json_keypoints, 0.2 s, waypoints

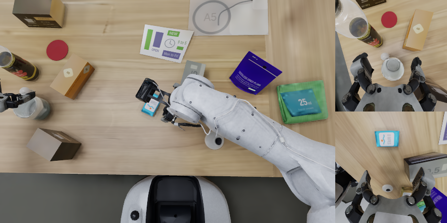R 468 12 106, 14 24 -96, 89 -45 1, 119. L 509 527 153, 64 -14 -76, -27 -96 -5, 107. Camera 314 -8 866, 17 4 -98, 1 -100 -4
{"right": {"points": [451.0, -17.3, 221.1, 405.5, 43.4, 105.0, 529.6, -19.6, 106.8]}, "left": {"points": [432.9, 543.9, 244.5, 492.5, 466.2, 150.5, 526.1, 588.5, 156.5]}}

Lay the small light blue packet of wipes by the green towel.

{"right": {"points": [452.8, 6.7, 219.0, 406.2, 67.1, 103.2, 530.7, 4.4, 104.2]}, "left": {"points": [432.6, 544.1, 244.4, 492.1, 466.0, 150.3, 526.0, 589.1, 156.4]}}
